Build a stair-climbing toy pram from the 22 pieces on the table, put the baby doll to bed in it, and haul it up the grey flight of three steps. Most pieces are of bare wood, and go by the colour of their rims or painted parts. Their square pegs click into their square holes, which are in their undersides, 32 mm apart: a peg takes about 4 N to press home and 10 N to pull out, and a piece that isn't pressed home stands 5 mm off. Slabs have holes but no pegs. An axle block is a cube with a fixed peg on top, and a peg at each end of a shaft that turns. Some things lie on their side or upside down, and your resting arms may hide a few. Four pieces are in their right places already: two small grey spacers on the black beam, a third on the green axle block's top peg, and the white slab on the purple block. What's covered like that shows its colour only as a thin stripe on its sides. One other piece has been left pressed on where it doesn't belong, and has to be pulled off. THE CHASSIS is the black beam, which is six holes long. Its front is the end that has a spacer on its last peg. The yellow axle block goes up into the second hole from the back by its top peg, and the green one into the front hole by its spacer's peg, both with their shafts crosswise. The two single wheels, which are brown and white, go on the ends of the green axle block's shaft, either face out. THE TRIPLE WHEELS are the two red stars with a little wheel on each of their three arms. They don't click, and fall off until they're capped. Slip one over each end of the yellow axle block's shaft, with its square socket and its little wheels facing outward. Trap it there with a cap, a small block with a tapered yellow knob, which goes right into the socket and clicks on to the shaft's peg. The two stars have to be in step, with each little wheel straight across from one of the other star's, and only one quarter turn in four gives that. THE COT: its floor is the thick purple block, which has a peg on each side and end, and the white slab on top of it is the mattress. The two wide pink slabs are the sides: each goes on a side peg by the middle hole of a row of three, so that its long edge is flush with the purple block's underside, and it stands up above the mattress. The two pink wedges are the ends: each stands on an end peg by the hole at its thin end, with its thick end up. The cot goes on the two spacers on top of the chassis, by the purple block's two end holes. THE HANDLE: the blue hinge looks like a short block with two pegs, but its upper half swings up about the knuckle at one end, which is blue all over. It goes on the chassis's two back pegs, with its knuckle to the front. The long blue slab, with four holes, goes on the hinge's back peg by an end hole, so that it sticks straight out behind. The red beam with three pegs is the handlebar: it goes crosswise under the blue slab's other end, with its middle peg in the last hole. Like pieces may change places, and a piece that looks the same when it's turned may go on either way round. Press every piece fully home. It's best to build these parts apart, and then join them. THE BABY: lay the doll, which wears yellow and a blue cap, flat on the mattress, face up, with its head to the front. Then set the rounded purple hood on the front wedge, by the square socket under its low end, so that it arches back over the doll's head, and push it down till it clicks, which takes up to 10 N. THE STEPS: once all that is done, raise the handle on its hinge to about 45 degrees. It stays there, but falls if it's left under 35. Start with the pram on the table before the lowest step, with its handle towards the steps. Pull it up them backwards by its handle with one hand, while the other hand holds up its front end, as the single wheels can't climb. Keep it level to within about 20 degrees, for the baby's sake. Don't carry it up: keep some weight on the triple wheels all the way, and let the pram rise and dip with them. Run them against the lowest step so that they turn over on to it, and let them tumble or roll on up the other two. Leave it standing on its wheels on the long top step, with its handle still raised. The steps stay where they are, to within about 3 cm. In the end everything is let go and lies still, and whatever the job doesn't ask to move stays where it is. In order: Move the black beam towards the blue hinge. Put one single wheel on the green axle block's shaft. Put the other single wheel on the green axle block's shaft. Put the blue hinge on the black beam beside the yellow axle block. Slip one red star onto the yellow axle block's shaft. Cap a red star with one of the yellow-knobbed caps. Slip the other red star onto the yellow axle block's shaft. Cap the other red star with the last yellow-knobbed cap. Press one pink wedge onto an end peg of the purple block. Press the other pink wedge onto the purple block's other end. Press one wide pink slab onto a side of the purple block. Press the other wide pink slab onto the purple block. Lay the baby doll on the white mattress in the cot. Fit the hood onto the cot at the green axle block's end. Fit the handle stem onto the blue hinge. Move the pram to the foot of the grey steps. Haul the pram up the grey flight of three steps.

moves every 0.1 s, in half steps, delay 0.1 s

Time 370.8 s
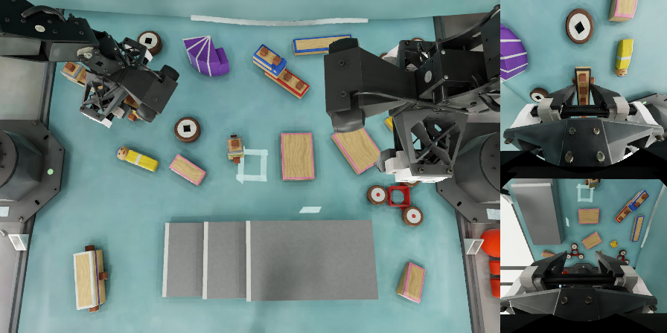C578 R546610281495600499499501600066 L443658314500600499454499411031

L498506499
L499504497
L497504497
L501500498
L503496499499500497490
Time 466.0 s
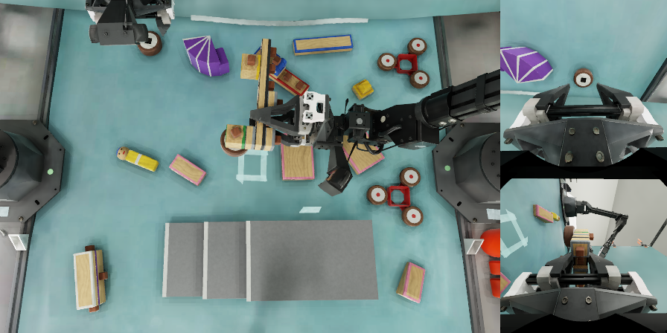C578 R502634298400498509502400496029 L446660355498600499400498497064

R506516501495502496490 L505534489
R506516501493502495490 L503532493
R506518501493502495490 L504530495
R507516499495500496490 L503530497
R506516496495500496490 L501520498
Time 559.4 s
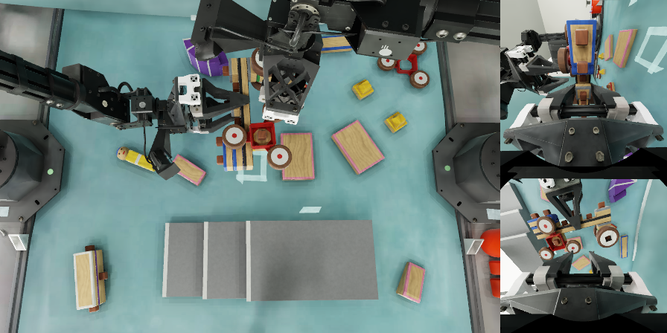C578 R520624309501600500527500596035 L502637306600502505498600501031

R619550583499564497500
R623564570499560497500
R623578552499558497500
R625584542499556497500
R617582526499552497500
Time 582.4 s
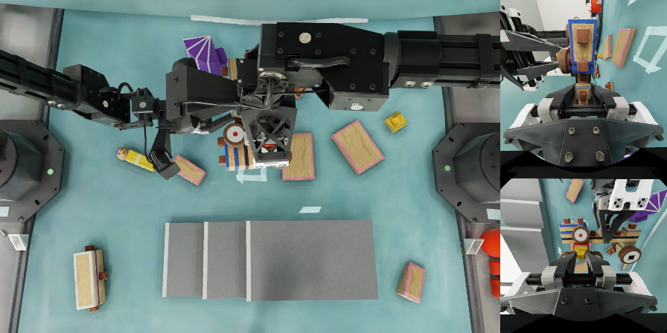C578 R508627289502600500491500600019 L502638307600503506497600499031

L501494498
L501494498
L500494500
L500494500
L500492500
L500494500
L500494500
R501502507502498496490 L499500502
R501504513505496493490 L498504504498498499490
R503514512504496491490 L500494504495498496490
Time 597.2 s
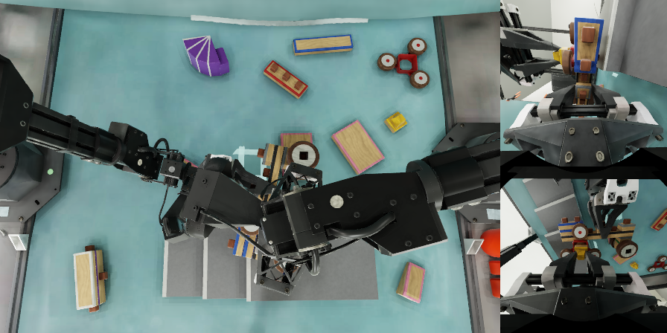C578 R514629251503600498527501596019 L513643269597497476501600491032

R499506502 L498506499
R499508502 L498504499
R499506502 L498506499
R499506502 L499506502
R501506503 L499506502
R501506503 L497506501
R501506503 L498508499
R501506503 L498506499
R501506503 L498506499
R499506502 L497506501
R501506503 L497506501
R501506503 L497506501
R501506503 L498506499
R501506503 L499506502
R501506503 L497506501
R500504504 L499506502
R502504505498498499490 L498504499
R502502505 L498506499
R501504507 L498506499
R501504509 L498504499
R501504509 L498504499
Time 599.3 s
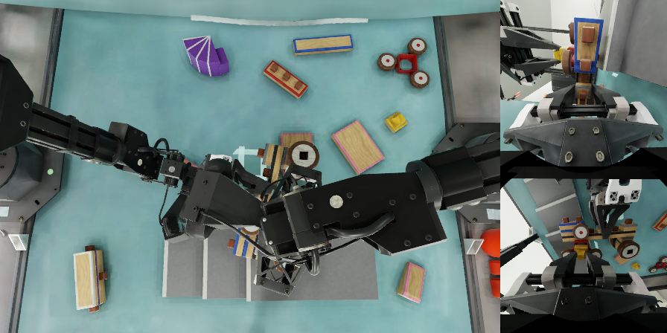C578 R514629250503600497527502596019 L513643269597497476501600491032

R501504509 L498504499
R501502509 L498504499
R498500504 L499504502
R497502503 L497506501
L498506499
L498504499
L498504499
R497502503 L498506499
L498506499
R497502503 L498504499
L498506499
L498504499
L498504499
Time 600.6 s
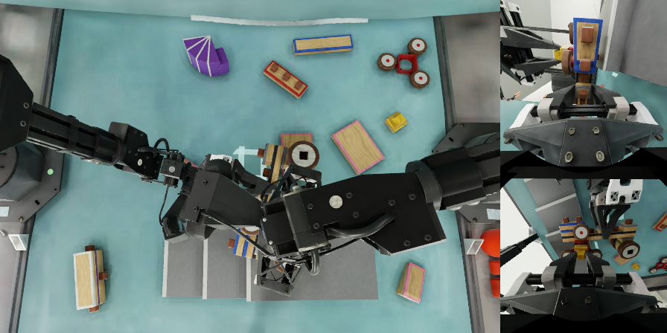C578 R514629250503600497527502596019 L513643269597497476501600491032

L498506499
L498504499
L498504499
L498504499
L498506499
L498504499
L498504499
R501500503
R499502506499500502490
R499504506
R502506505 L498504499
R507506503
R508506501
R511510500
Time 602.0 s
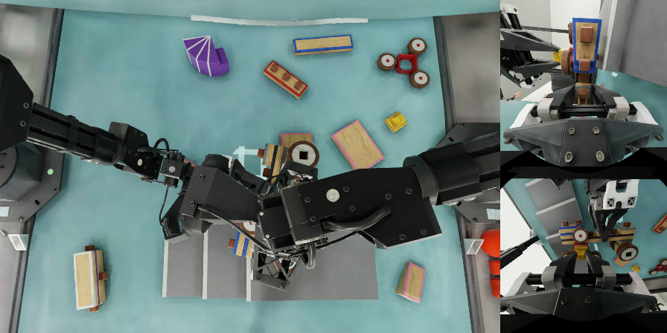C578 R513630251501600497527503596019 L513643269597497476500600491031

R509508499
R511512500
R511510500
R510510502
R511510500
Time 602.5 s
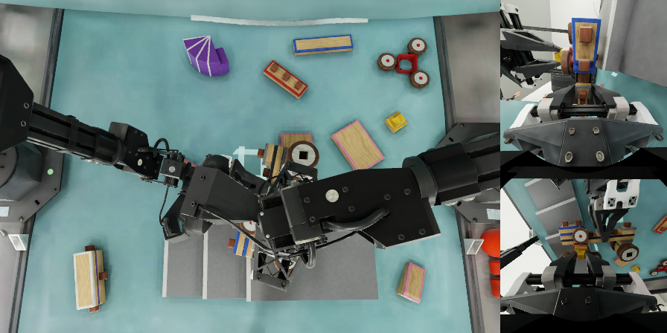C578 R513630251501600497527503596019 L513643269597498476500600491031

R511510500
R511512500
R509510499
R509510495
R509510495
R509510495
R509510495
R509510495
R509510495
R507510494
R509510495
R509510495
R508510497
R509510495
R509510495
R509510495
R509510495
R509506495500506500490
R509502495498510504490
R511504494498498504490
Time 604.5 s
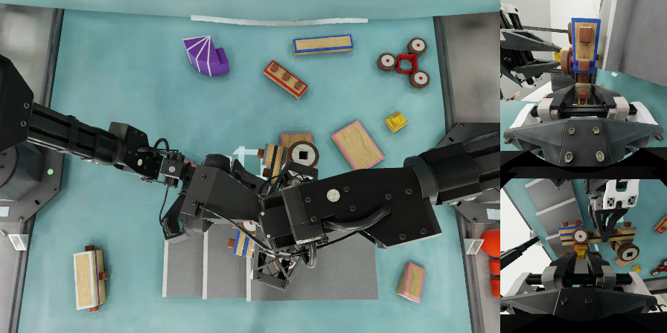C578 R513630251500600496529504596019 L513643269597498476500600491031

R513506495499484502490
R513506495500494500490
R516506494501512498490
R516506494501502498490
R517508492502484496490
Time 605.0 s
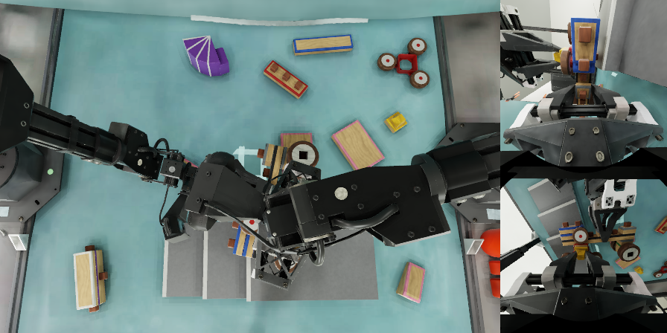C578 R513630251497600496529505595019 L513643269597498476500600491031

R515508491502494496490
R515506491500512496490
R514508493500502496490
R514506493499486497490
R516508494502490496490
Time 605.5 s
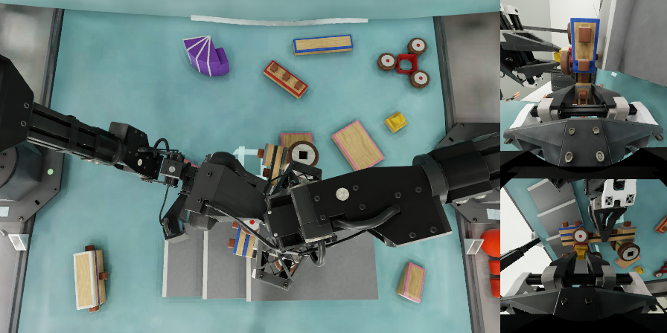C578 R513630251497600496528505596019 L513643269597498476500600491031

R514506493502502496490
R511508494500504496490
R509504495
R509508495
R509508495
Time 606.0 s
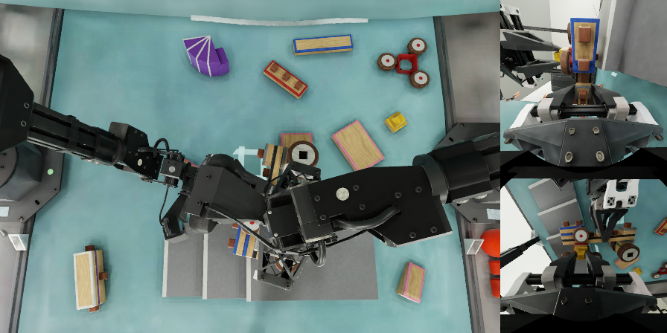C578 R513630251497600496527505596019 L513643269597498476500600491031

R509506495
R508506497
R509506495
R509508495
R509506495
R507506494
R509506495
R506506496
R509506495
R506506496
R508506497
R510504502500506496490
R512500507500510496490
R512502507500498496490
R511502505499486497490
R507502503500496500490
R506502501500514500490
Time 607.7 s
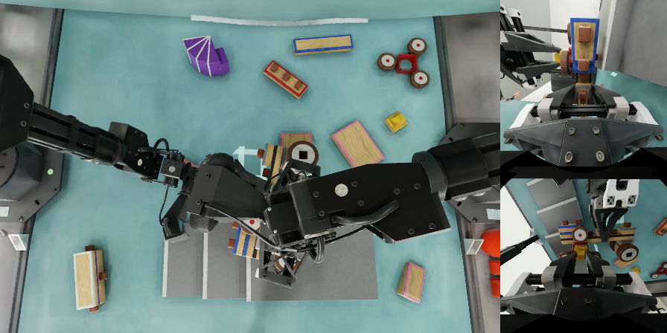C578 R514630252499600495525505597019 L513643269597498476500600491031

R509502495500506500490
R510502491500488500490
R512502492500496500490
R515502491499512497490
R515504491499502497490
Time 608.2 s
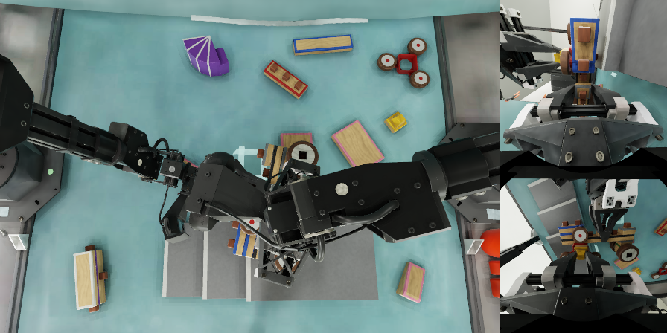C578 R513630252498600495527506596019 L513643269597498476500600491031

R517504492500486500490
R517506492501494498490
R517506490499512497490
R515508491501508494490
R512512492501494492490
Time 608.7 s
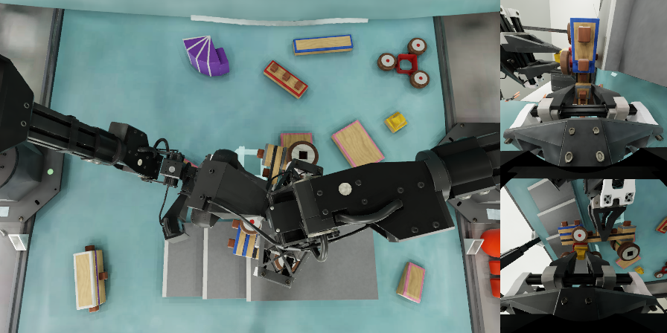C578 R513630252497600495530506595019 L513643269597498476500600491031

R512512492503492493490
R511512489502494494490
R507506490501496498490
R503504493500498500490
R503502493
R504504491
R506504492
R506502492
R506502492
R506504492
R506504492
R505504493
R505502493
R505504493
R505502493
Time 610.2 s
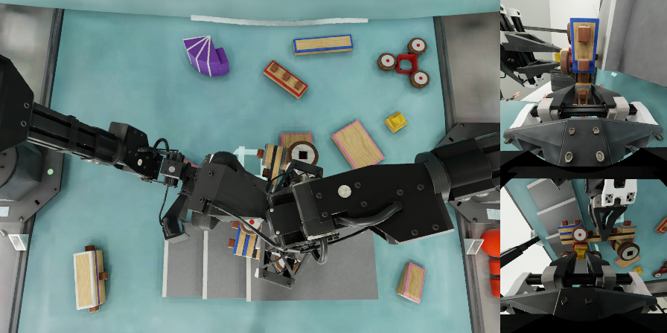C578 R514630251497600495528505596019 L513643269597498476500600491031

R506504496
R506504496
R506502496
R506504496
R506494496498498499490
R506484496498496499490
R506482501
R501480507
R497480512
R495480511
R494486508
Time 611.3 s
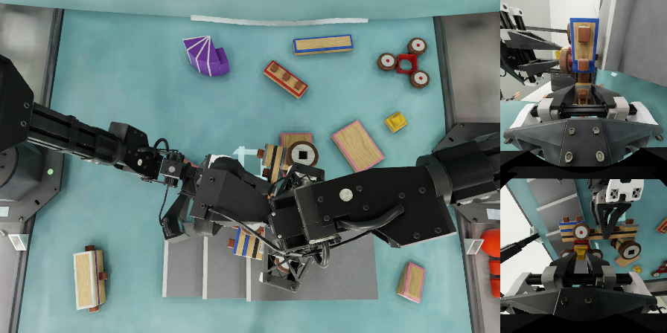C578 R515630250500600495525505597019 L513643269597498476500600491031

R491490505
R492490503
R494490504
R495490507
R496490505
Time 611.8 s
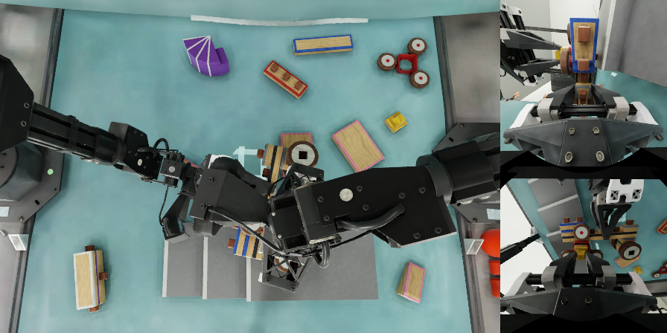C578 R515630250499600495525506597019 L513644269597498476500600491031

R497490507
R496490505
R496490505
R496490505
R496490505
R495490507
R497490507
R495490507
R498490506
R496490505
R498490506
R497490507
R496490505
R497490507
R498490506
R496484509
R496480516499504502490
R496480516
R494480515
R493480512
R491480511
R493482512
R491482511
R492490509
R492498508499504502490
R494498508
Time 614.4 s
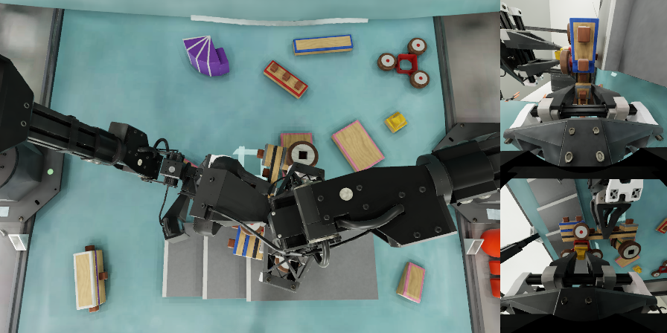C578 R515630250499600495526505597019 L513644269597498476500600491031

R496498509
R496498509
R496498509
R496498509
R495496511
R495496511
R498498510
R496496509
R498498510
R498498510
R499498508
R499498508
R495488513499502502490
R493478517497502503490
R494480515
R495482507
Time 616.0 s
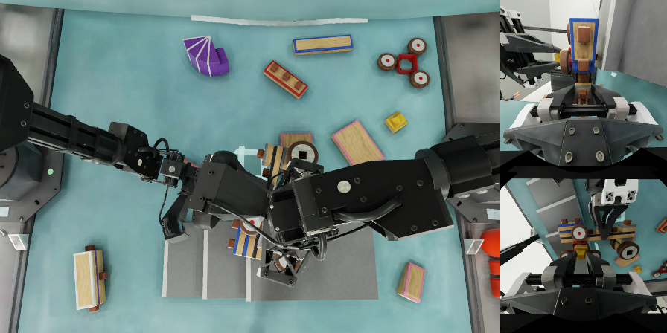C578 R514630252499600494527506596019 L513644269597498476500600491031

R495482502
R496482500
R496482500
R496484498
R496492498
R497500497501498503490
R500500496
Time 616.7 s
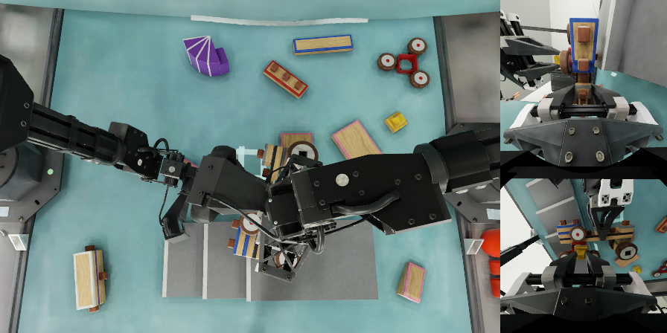C578 R514630253499600493528507596019 L513644269597498476500600491031

hold
R502498496
R502498496
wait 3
R502490496497498501490
R501480492493496501490
R502482494496496500490
R499484497
R496484500
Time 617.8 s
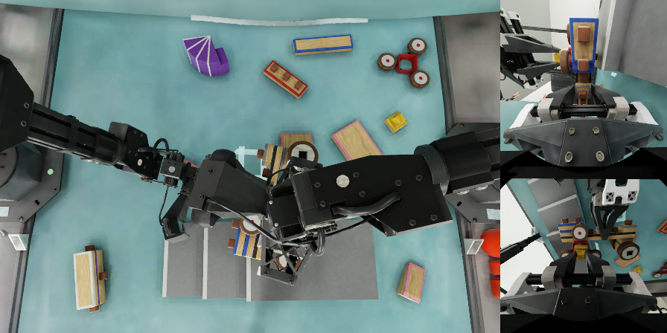C578 R515630252500600492526508596019 L513644269597498476500600491031

R496484498
R496484498
R497488501
R496498498
R496508498500500500490
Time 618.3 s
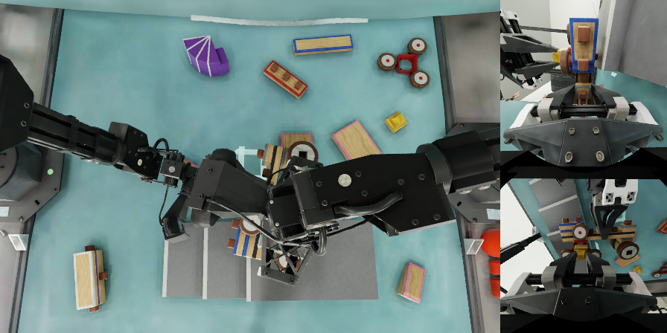C578 R514629251499600492526508596019 L513644269597498476500600491031

R496508498
R499506497
R501506498
R501506498
R501508498
R501506498
R501506498
R499506497
R501506498
R499506497
R501506498
R499506497
R501506498
R500508500
R500506500
R499506497
R499504497499502497490
R498506499498504495490
R498506499
R496508500
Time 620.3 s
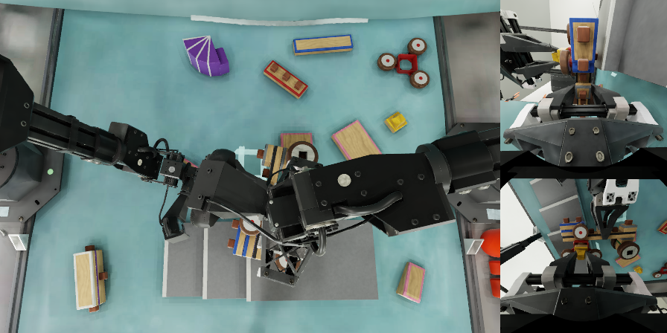C578 R514629251500600491526509596019 L513644269597498476500600491031

R495506502
R495506502
R497506503
R496506505
R497506503501502498490
R497506501500500500490
R497506501
R497506501
R499506502
R501506503
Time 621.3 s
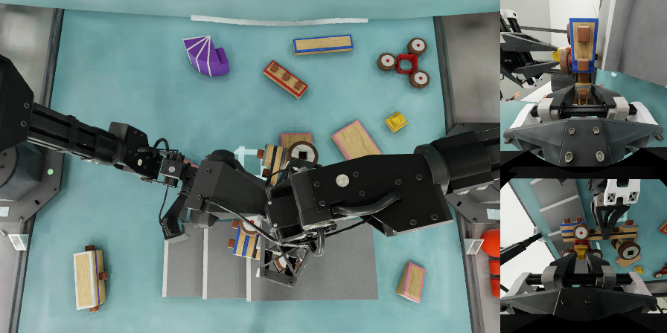C578 R514629251500600491526509596019 L513644269597498476500600491031

R501506503
R501504503
R502506501
R501506503
R500506500
R501506503
R501506503
R502506501
R499504502
R502506501
R501504503
R501506503
hold
R502506501
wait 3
R497504501502502496490
R496504505
R494498504
R495498502
R495496502
R493498501
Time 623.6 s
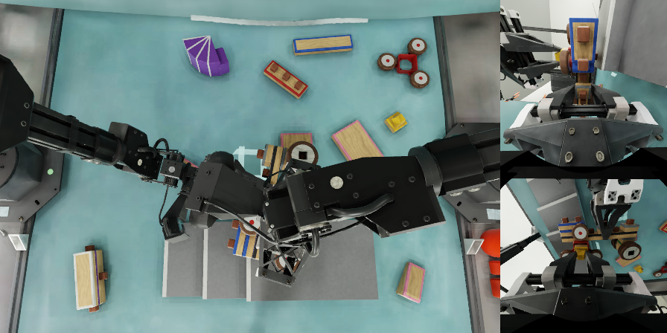C578 R515630251502600491526508596019 L513644269597498476500600491031

R495498502
R494498504
R495494502
R497494501499500502490
R496494500
R497494501
R496494500
R497492501
R497494503
R495494502
R497494501
R496494500
R496492500
R496494500
R497492501
R496494500
R496494500
R495494502
R492498503
R488502503500504500490
R490502502
R493502501
R496498498500500500490
R499496497499498502490
R499496497
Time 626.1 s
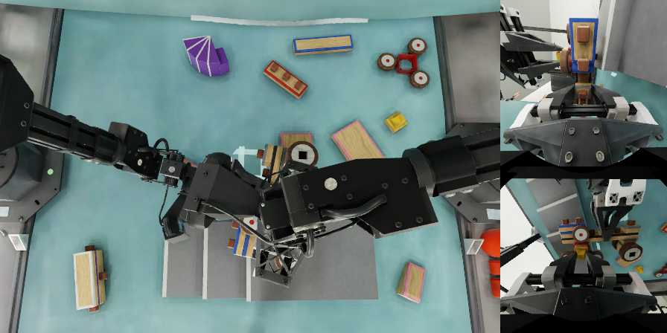C578 R514631251502600491527508596019 L513644269597498476500600491031

R500496500
R500496500
R500494500
R500496500
R500494500
R500494500
R500494500
R500496500
R500494500
R500494500
R499494502
R500496500
R497496501502500505490
R496494505505500509490
R496496505507498509490
R497494503507500509490
R501502503505500504490
R504510502
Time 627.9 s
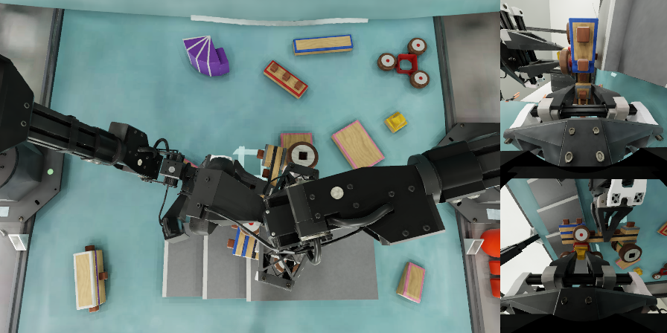C578 R514632250499600494525506597019 L513644268597498476500600491031

R504516502503500497490
R507520499502500494490
R506518501502500494490
R507516499
R507514499
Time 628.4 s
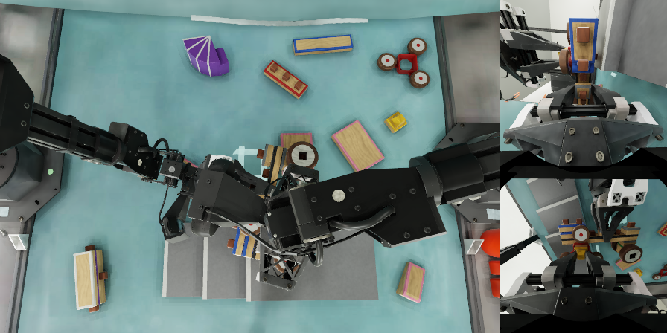C578 R514632250499600495525506597019 L513644269597498476500600491031

R507514499
R504504500501502498490
R501496503500502500490
R501494503
R501496503
R501496503
R501496503
R499496502
R498496504
R498494504
R499494502
R499496502
R498496504
R499496502
R499494502
R499496502
R500496500
R497494503499502502490
R494494504498504504490
R499506502498504499490
R505518498500502496490
R510530498501500492490
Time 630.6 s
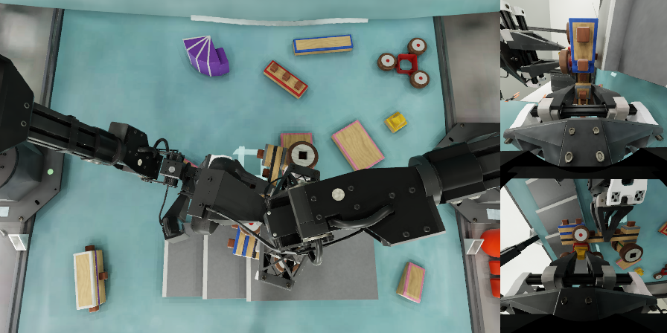C578 R514633251499600494526506596019 L513644269597498476500600491031

R515542495500498489490
R514536497502498490490
R512534497502500490490
R512532497502498490490
R512534497502498490490
R510532496501498492490
R512532497501498492490
R504512500502498496490
R497494501501498503490
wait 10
R499498502500500500516
R498498499500500500516
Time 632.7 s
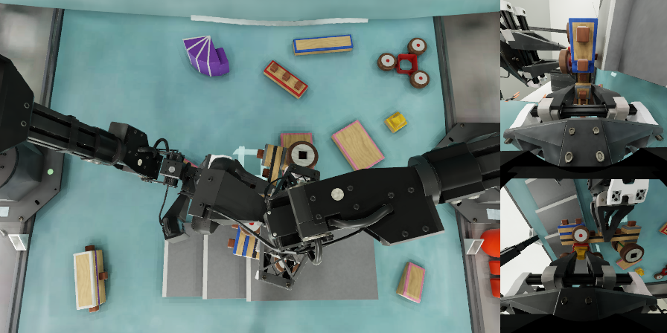C578 R514633251499600494526506596020 L513644269597498476500600491031

R498500499500500500512
hold
R500500496
R500498496
R500498496
R500500496
R500500496
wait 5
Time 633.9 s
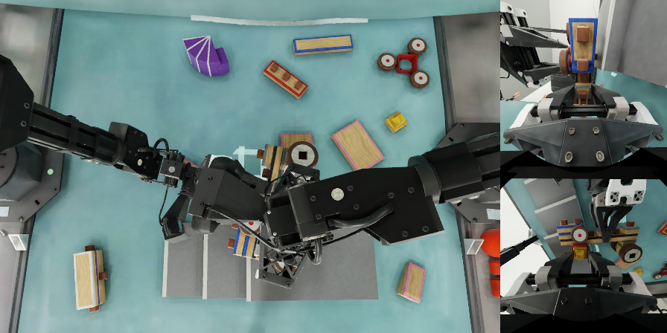C578 R514633251499600495526505596033 L513644269597498476500600491031

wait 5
R500478500
R501454503
R499450543500498500500 L498484499
R500456582501496503500 L500470500
R504472628503496503520 L499450497486506503490
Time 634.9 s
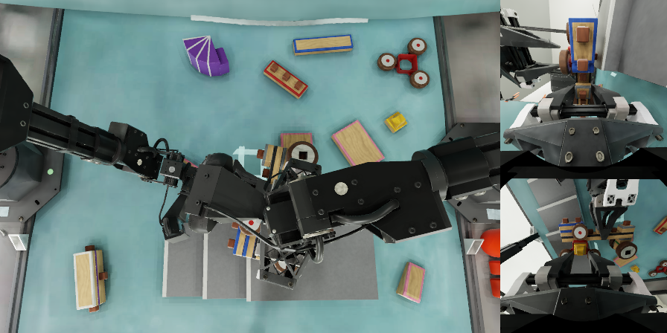C578 R514628253501600495524505597033 L513643269597498476499600492031

R512486651503498503520 L498436490470510505490
R527502655504496502512 L495438487457514508490
R537508653504496502500 L494448489452514510490
R551508646503494499500 L492456488449516513490
R559510642503494499500 L492456488448516515490
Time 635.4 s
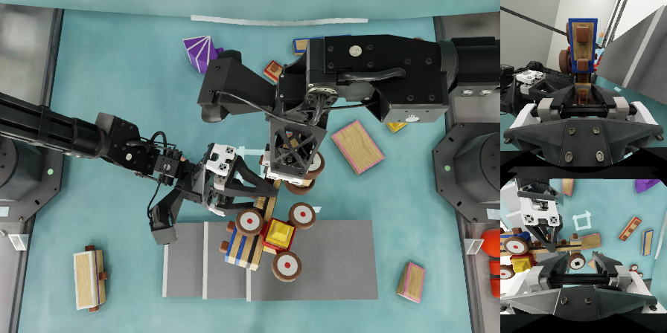C578 R517626286499600496520504598052 L512633264594496467491593464031

R573514635503494499500 L491456490450516516490
R582516630503494499500 L491458490452516516490
R592526622503494497500 L491456490451516518490
R599534616502494496500 L491458492453516519490
R606544604502494496500 L491458492453514519490
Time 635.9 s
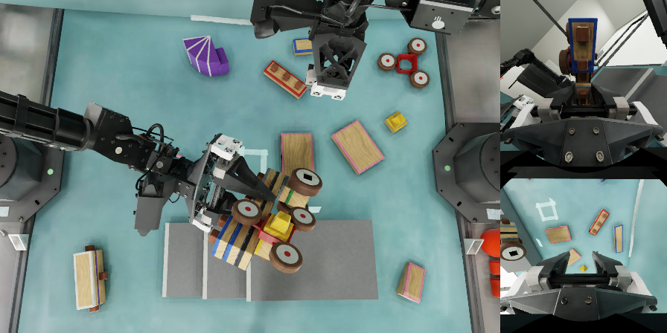C578 R533630316499600498514502599053 L509626258590495456470567432031

R612550595501494498500 L491458492454514522490
R620556581501492498500 L492458492453514524490
R626558571499494497500 L490462493455514524490
R633558556500494496500 L491464496458514523490
R637562545500494496500 L491466496457514525490
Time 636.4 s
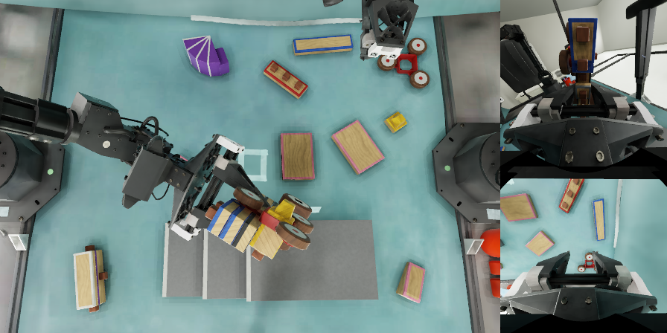C578 R561641338500600500507500600053 L505619253584494446449522417031

R627558528499494497500 L491472496459514526490
R618554513497494497500 L491476496460514527490
R593552501497494497500 L493484497461512529490
R575554493497496497500 L492488494461512529490
R543552490 L493492497461512529490
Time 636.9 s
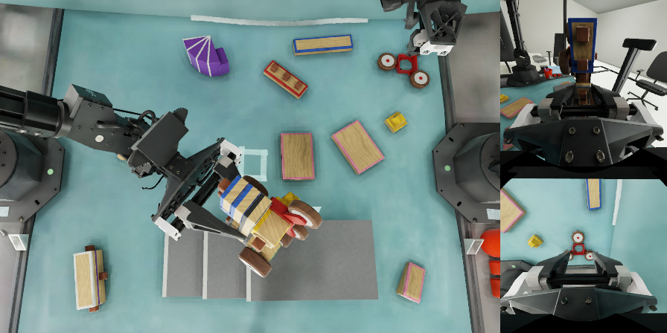C578 R583651344501600501502499600053 L501618250579496439439481423031

R523550488 L491498496461514531490
R510538487 L492502499463512532490
R509528484494498498500 L491512496464512535490
R508518486494500498500 L491518496465512535490
R509516484493500497500 L491522496465512537490
